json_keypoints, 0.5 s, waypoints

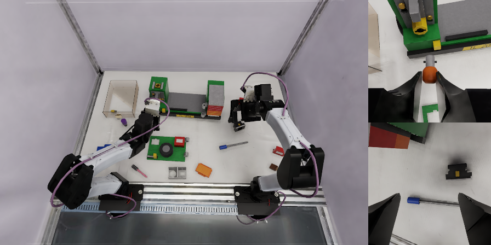R 321 -233 138, 47 33 -82, 25 -94 -24, 89. L 330 163 135, 93 -16 -34, -20 -98 -8, 21. Camera -173 12 956, 50 1 -87, 2 -100 -1
{"right": {"points": [264.9, -273.3, 236.6, 307.1, -182.2, 151.2, 334.7, -284.6, 125.3]}, "left": {"points": [219.3, 181.8, 176.6, 326.2, 142.3, 133.7, 334.5, 182.7, 136.9]}}

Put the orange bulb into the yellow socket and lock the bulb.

{"right": {"points": [264.7, -273.4, 236.5, 307.1, -182.2, 151.2, 334.8, -284.7, 125.4]}, "left": {"points": [232.1, 177.9, 139.9, 346.9, 160.1, 108.1, 348.4, 180.0, 108.8]}}
